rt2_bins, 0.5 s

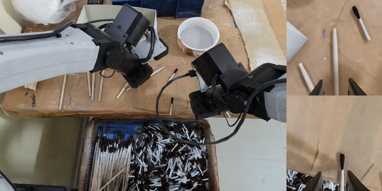R 262 -128 28, 26 12 -96, 33 -94 -3, 29. L 348 32 41, 27 -35 -90, -79 -62 0, 28. Camera 59 10 553, 39 4 -92, 4 -100 -2

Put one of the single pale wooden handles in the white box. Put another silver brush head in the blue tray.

0 128 129 128 128 128 128 180 128 127 129 127 127 128 179
